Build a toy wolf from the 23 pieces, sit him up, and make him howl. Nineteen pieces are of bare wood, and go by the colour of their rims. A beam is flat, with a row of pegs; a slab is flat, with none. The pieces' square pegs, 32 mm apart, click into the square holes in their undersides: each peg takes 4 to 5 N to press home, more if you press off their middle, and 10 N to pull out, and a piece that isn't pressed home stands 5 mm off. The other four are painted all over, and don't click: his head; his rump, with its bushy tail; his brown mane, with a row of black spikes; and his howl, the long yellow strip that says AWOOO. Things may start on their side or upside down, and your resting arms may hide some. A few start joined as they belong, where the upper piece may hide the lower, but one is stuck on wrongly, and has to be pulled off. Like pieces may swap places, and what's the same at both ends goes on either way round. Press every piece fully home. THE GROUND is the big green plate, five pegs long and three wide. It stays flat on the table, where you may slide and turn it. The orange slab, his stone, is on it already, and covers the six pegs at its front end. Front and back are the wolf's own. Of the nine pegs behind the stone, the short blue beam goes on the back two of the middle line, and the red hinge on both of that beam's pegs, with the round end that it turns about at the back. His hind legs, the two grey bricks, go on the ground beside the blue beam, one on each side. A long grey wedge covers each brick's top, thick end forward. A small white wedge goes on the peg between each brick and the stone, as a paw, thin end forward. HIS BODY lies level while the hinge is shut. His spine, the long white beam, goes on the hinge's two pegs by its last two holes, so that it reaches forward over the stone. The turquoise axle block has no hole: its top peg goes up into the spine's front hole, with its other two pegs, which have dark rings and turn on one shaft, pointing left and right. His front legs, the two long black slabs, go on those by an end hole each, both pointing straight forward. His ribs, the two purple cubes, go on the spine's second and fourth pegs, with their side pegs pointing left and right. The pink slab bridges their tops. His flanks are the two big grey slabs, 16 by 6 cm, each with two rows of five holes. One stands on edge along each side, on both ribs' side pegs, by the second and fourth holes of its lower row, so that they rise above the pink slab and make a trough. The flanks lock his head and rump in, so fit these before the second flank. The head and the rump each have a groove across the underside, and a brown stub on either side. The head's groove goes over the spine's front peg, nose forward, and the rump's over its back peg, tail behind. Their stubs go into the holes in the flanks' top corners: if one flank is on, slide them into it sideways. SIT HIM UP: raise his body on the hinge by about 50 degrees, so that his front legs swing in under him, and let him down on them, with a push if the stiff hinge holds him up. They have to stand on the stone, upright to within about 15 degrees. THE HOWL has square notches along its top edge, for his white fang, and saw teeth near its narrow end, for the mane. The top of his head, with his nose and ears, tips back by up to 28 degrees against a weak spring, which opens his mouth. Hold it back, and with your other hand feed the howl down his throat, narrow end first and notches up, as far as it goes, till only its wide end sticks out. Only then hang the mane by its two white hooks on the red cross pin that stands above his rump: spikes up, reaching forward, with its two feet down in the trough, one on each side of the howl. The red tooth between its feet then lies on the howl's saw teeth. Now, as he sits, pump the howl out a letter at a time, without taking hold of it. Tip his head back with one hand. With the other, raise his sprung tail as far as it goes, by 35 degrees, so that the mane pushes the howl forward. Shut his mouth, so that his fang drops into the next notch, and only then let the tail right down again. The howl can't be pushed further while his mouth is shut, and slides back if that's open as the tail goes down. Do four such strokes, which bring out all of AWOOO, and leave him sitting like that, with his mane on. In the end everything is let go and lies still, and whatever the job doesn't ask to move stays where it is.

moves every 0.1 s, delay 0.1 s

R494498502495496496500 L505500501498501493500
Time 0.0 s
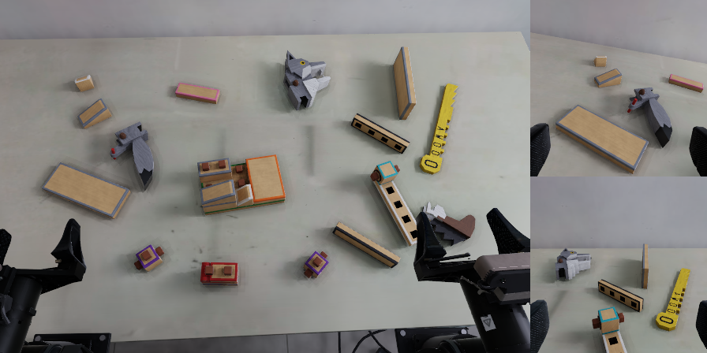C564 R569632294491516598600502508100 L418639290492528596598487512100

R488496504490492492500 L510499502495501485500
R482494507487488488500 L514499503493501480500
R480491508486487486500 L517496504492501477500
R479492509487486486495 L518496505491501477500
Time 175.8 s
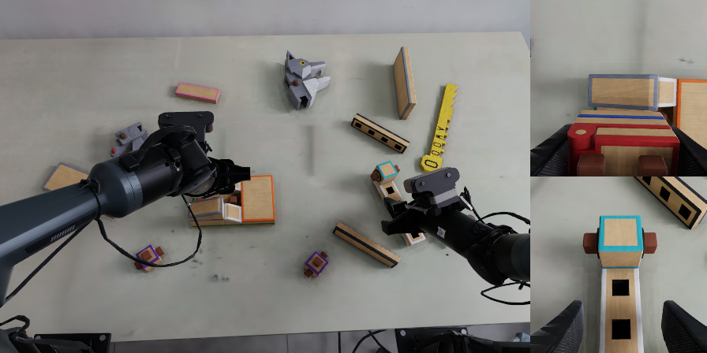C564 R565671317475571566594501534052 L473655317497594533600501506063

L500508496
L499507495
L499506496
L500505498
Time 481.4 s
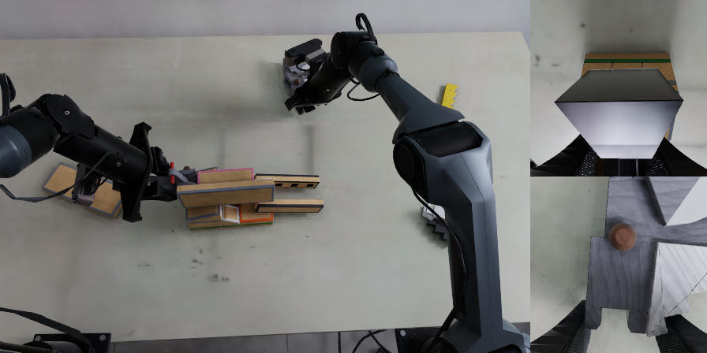C564 R525679376479596519584508554042 L461655313550586501496502600033

R496501502 L499500504
R496501502 L499500504
R496501502 L500500503
R496501502 L500500503
R497501502 L500500503
R497501501 L500500503
R497501501 L500500503
R497501501 L500500503
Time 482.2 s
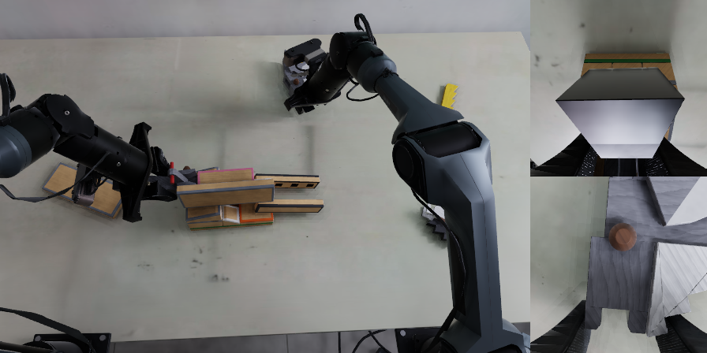C564 R525679376479596520584507554042 L461655313550586501496502600033

R498501501 L500500502
R498501500
R498501500
R498501501
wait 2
R499492500 L494491501
R499483500 L488483500
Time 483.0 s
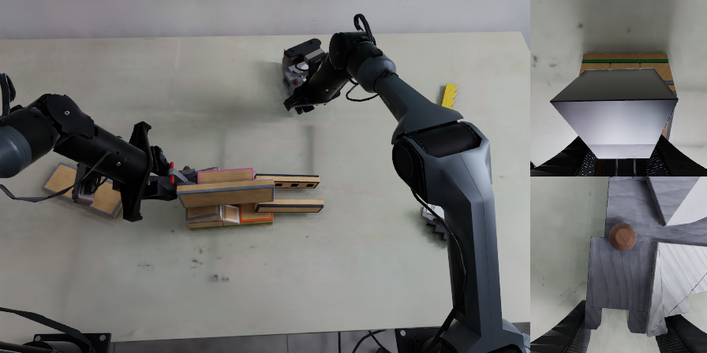C564 R525679376479596520584507554042 L461655314550586501495501600033

R499476499 L485475500
R499469500 L484472497
R499472501 L490480496
R499476502 L495489496
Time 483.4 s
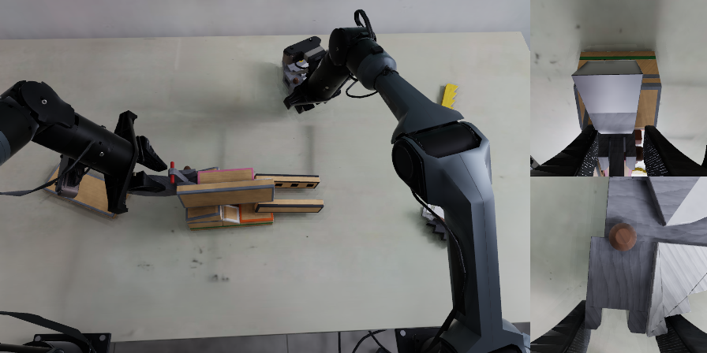C564 R524676375480596518584508554042 L456648315550586503495499600033

R499482502 L498495496
R499486502 L499497497
R499486502 L499497497
R499486502 L499497497
R499486502 L499497497
R500486502 L499497497
R500486503 L499497497
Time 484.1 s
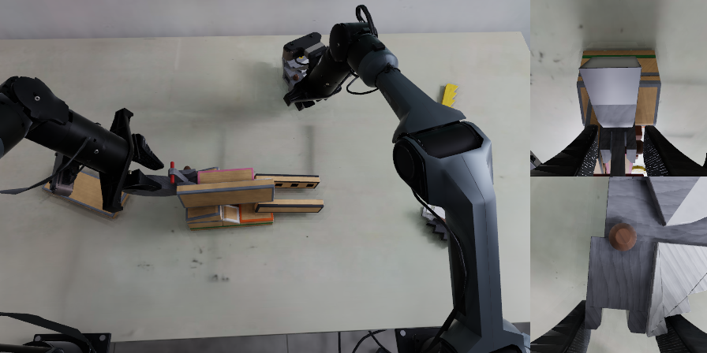C564 R524675375480596518584508554042 L456647314550586503495500600033

R500488503 L499497498
R500489502 L499498499
R500491501
R500491501
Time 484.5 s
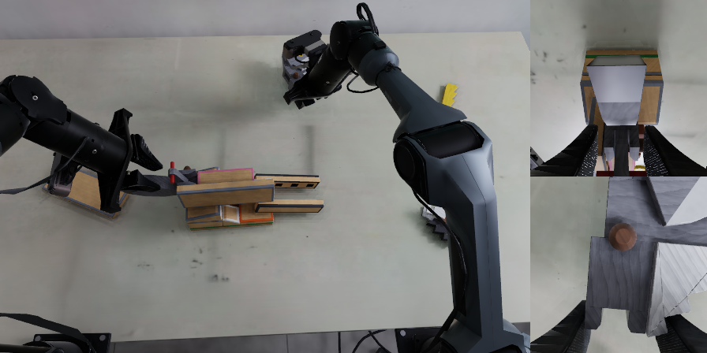C564 R524673376479596519584507554042 L455647314550586502495501600033

R500491501
R500491501
R500491501
R500492501
R500493501
R500495501
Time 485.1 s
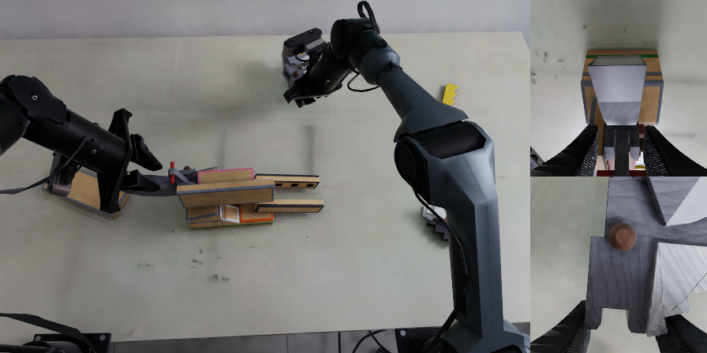C564 R524672376479596519583507555042 L455647314550586502495501600033

R500497501
R500497501
R500497501
R500498501
R500498501
R501498501
R500484496501497502490 L498493500504500498500
R499469491502494503490 L496487501508501497500
R500462488502493503490 L496484500511503496500
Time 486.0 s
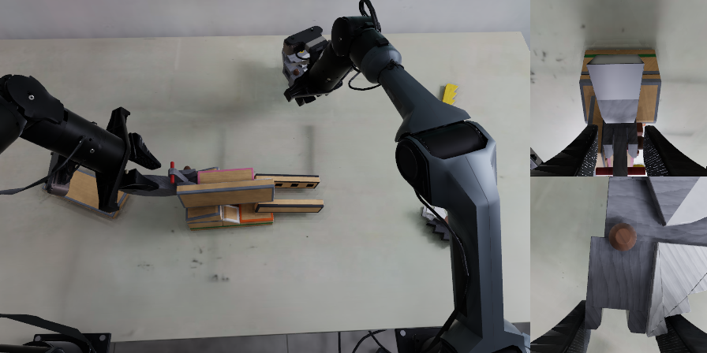C564 R524669376479596520583507556042 L454645314551586504495498600033

R498462481503490505490 L503488499511507495500
R496467475503488506490 L509492500511509495500
R496471472503487507490 L513494501510511496500
R497472473506488507490 L514495502510511496500
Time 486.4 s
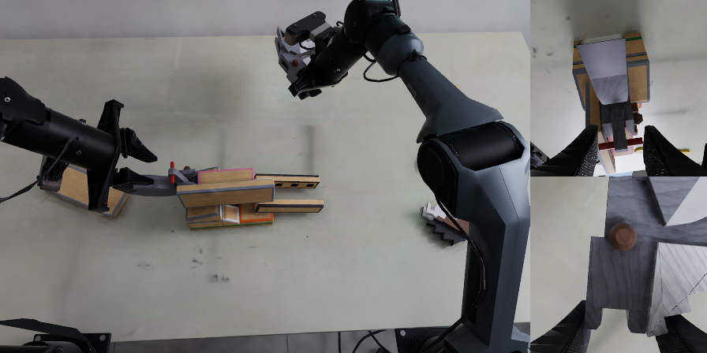C564 R522656369472594520575509565042 L455641314555583510502486599033

R498472473507489508490 L514495502511511496500
R499473473508489508490 L515494502511511496500
R499474471508490508490 L516494502512512497507
R501476469509490507490 L516494502512512497507
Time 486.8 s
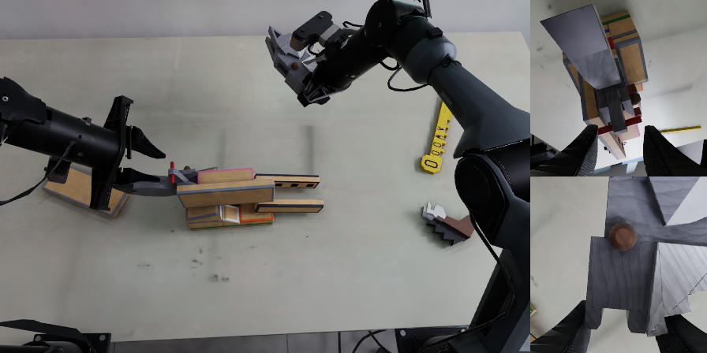C564 R521644357461589521563509577042 L459638315560579511516474595036

R501478469509491507490 L515494503512511497500
R502481468510491507490 L515494503512511497505
R503483466510492507490 L516494503512511497505
R504485466510493506490 L515494503512511497500
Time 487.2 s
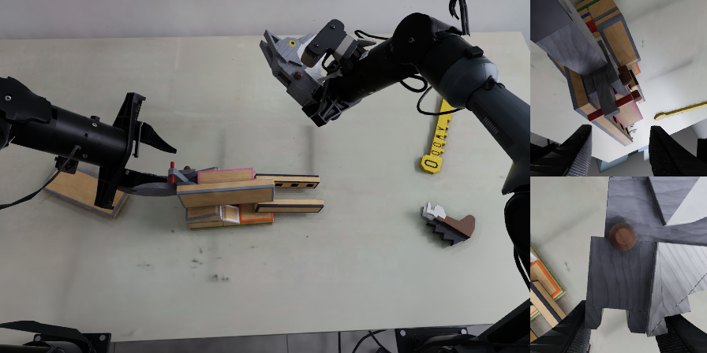C564 R522637344452584525553505584042 L463636315564576512527463589043

R505488465510494506490 L515493503513510497506
R506490464511494505490 L515493503513510497506
R507492465511495505490 L516493503513510497500
R508496464511496504490 L516493503513510497505
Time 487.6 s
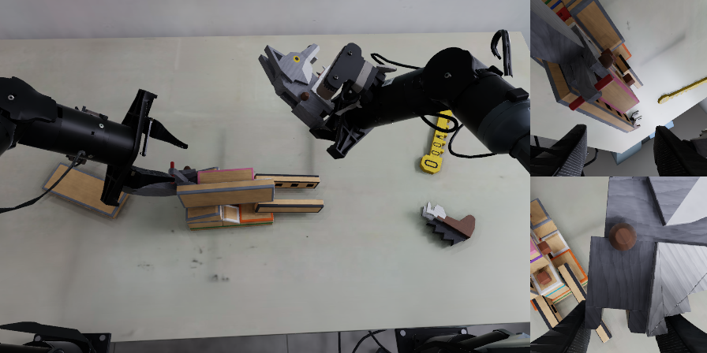C564 R523633332446579529546499589042 L467634315567573513535452581048

R509499464511496504490 L515493503513510497505
R509502464511497504490 L515493503513510497500
R510505465511498503490 L515492502513510497500
R511508465511498503490 L515492503513510497500
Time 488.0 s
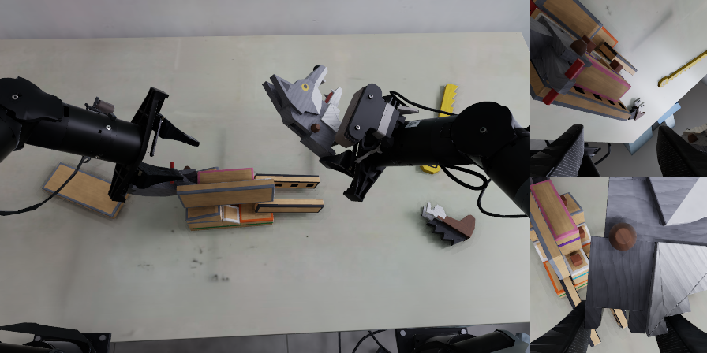C564 R526631319441573535541489591042 L471631315571569514543442569053

R512510465511499502490 L515492503513510497500
R508508479507500502490 L517490503516511497500
R505505492503501502490 L519488503518512497500
R503503501 L521487504520513496500
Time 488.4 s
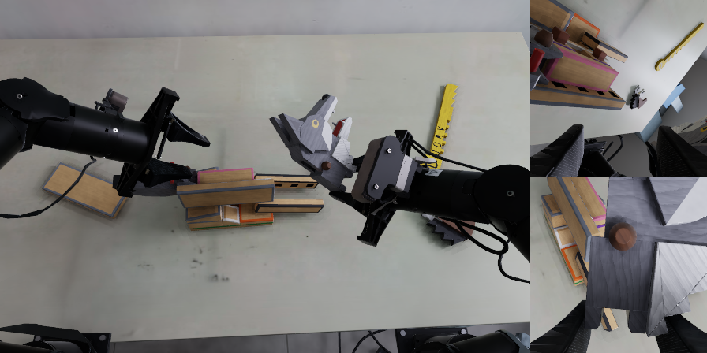C564 R528633308439568541537480590042 L475629315575565513549432554053

R502502503 L521485504521513496500
R502503503 L521484503521513496500
R502503502 L521485503521513496500
R502503502 L520485502521512496500
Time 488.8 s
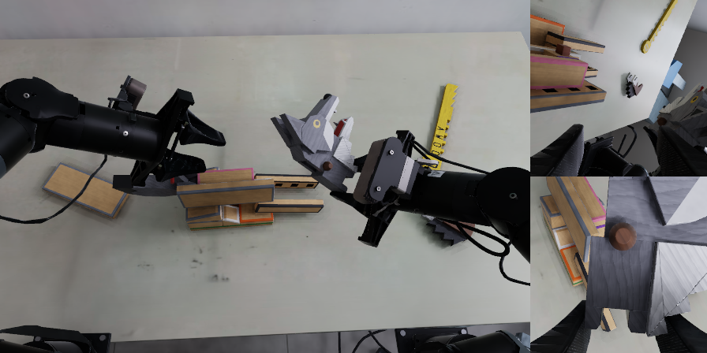C564 R529633308438567542538479590042 L482625315580559514553421530053

R501503502 L520485502522512495500
R501503502 L520485502522511495500
R501503502 L520485501522511496500
R501503502 L520486501522511496500
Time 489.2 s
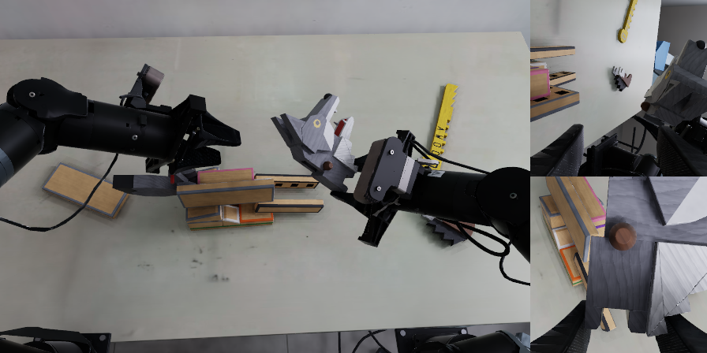C564 R529633308438567542538479590042 L488620314584552514552415504053

R501503502 L520485501522510496500
R501504501 L521485501522510495500
R501503501 L521486501522509495500
R501503501 L521492502516506496500
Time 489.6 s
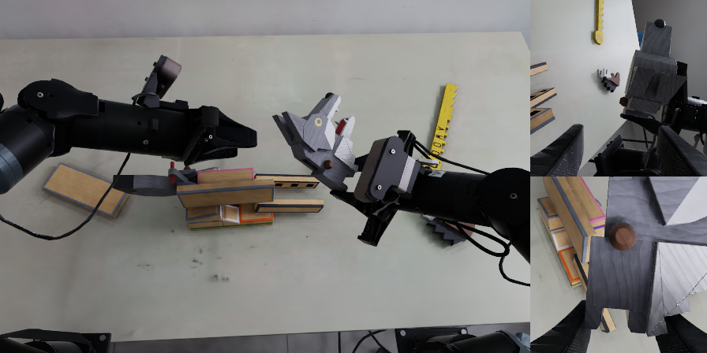C564 R529633308438566542539479590042 L494615313588545514547415477053

R501502501 L520499504510503498500
R500502500 L518503506505501499500
R500503500 L515506507
R500503500 L513506506502499499500
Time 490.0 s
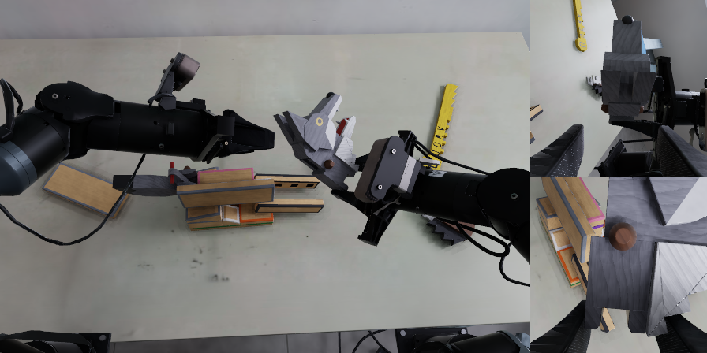C564 R529633308438566543540479589042 L499613313590541514543417464053

R500502500 L512506506
R500503500 L512506506502499499500
R500503500 L512506506
R500502500 L510506505501500500500
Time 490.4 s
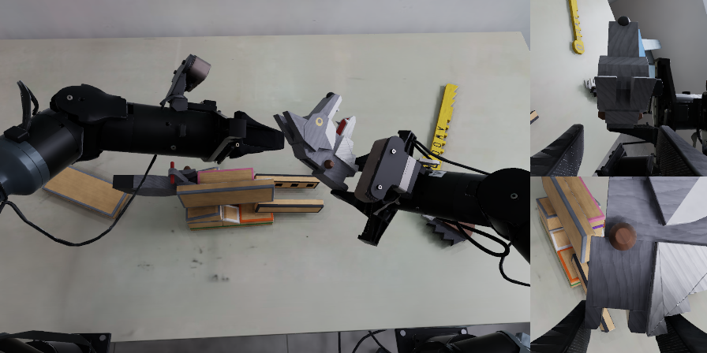C564 R529633308438566543539479589042 L503614313591540514542418462053

R500503500 L507505505
R500503500 L504504505
R500503500 L503504504
R500503500 L503504504
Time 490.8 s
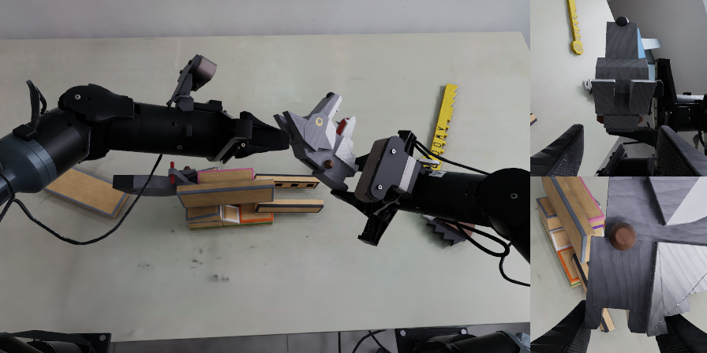C564 R529633308438566543539479589042 L504615313591540514542418461053

R500502500 L503504504
R500502500 L503504504
L503504504
L503504504
L503503503
L502502503
hold
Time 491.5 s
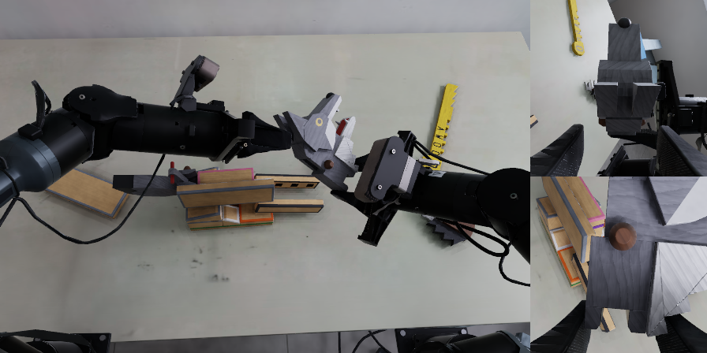C564 R529633308438566542539479590042 L504615314591540514542418462053

hold
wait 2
L509503501
L516506502
L519507502
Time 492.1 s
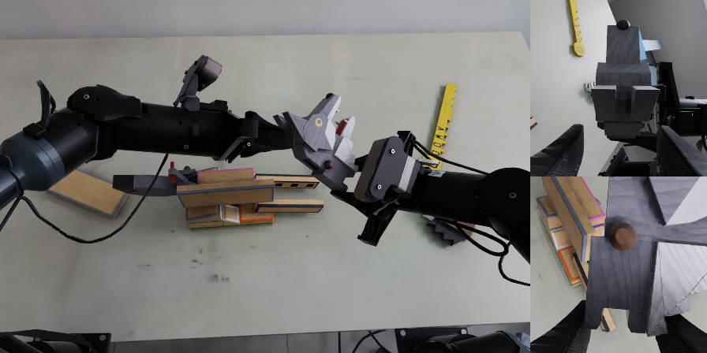C564 R529634308438566542539480590042 L506616314591540514542418462053

L514505502
L511504502
L510503502
L510503502
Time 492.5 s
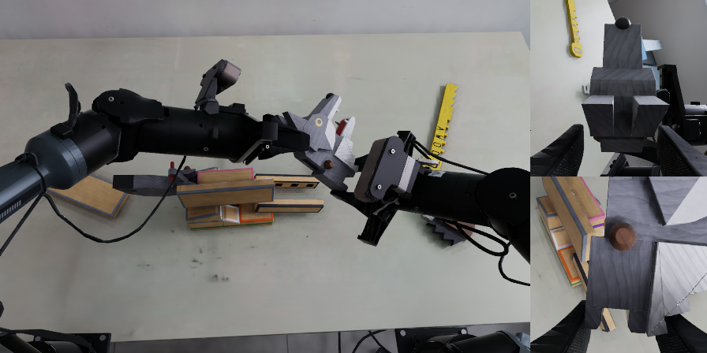C564 R529634308438566542540480590042 L511618315591540514542418462053

L509503502
L506502501
L506502501
L506502501
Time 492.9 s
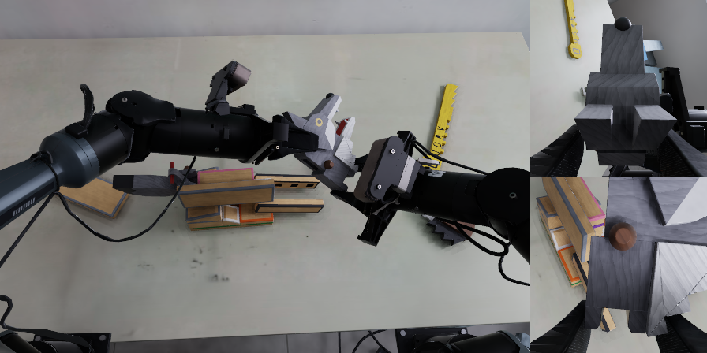C564 R529634308438566542540480590042 L514619315591540514542418462053

L507502501
L505501501
L502501500
L501500500500499499460
